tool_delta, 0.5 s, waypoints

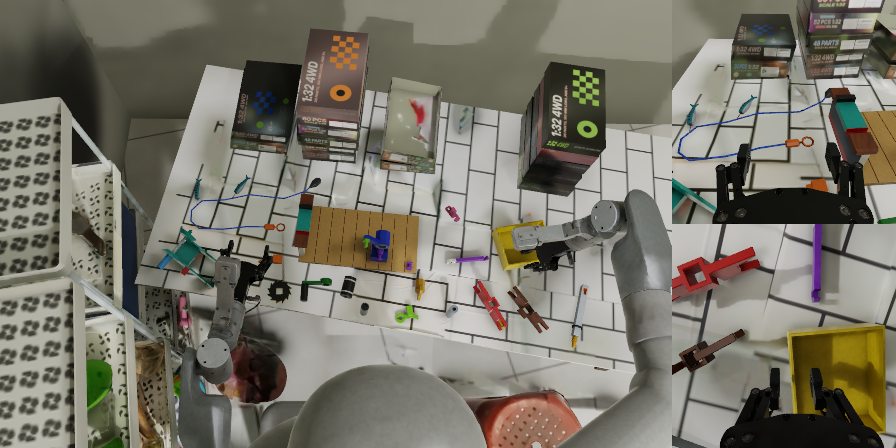R 452 1169 399, -34 94 0, -10 -4 99, 28. L -168 1111 394, 14 27 95, 99 0 -15, 69. Camera 1236, 1 93 38, 100 -2 0

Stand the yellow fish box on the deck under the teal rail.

R481501494506496493499
